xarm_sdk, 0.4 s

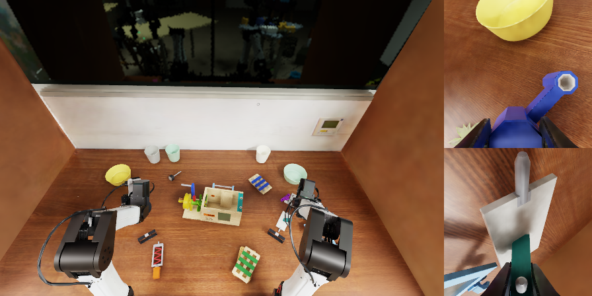R 343 -473 68, 22 -65 -73, 72 -39 57, 12. L 404 352 73, 56 61 -57, 49 -79 -37, 34. Camera -57 -32 886, 69 -3 -73, -1 -100 3
right.set_servo_cartesian([343.1, -473.5, 67.9, 142.0, 22.7, 44.8])
right.set_gripper_position(105)
left.set_servo_cartesian([404.0, 352.2, 73.0, -147.1, -47.6, 6.2])
left.set_gripper_position(309)

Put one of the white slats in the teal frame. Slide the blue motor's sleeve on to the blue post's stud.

right.set_servo_cartesian([372.5, -415.2, 107.9, 146.5, 5.8, 56.3])
right.set_gripper_position(4)
left.set_servo_cartesian([419.3, 334.1, 102.6, -174.2, -43.1, 28.4])
left.set_gripper_position(0)
